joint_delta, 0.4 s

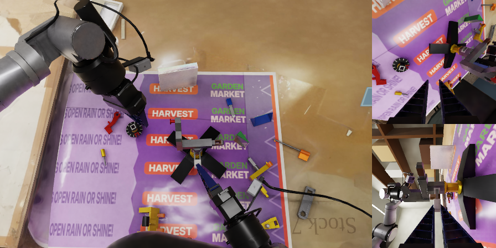R joints -33 -42 95 -88 104 57 145, 321 -3 87, 75 66 0, 1 -1 -100, 14. L joints -65 55 -57 -69 106 81 87, 395 162 132, -17 -45 -88, -30 -83 48, 23. Camera 153 -4 862, 34 7 -94, 21 -98 0

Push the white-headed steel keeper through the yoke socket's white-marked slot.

R489506500510494497506486 L500500500500500500500501
